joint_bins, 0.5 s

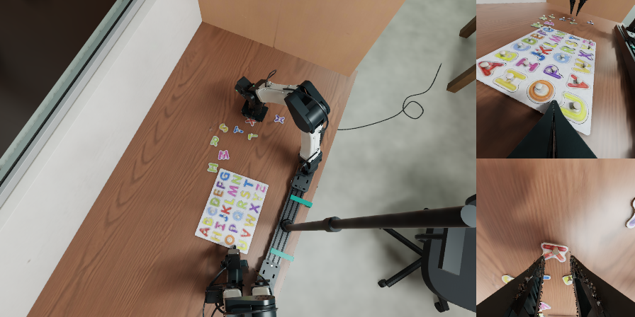R joints -24 108 64 -43 0 67, 302 -389 36, 3 -5 -100, -100 1 -3, 37. L joints 26 94 9 -12 62 89, 155 165 19, 34 -81 -47, -89 -44 13, 0. Camera 166 119 1115, 11 -27 -96, -92 -39 0

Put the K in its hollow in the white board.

128 135 128 128 129 128 102 128 128 128 127 128 129 0
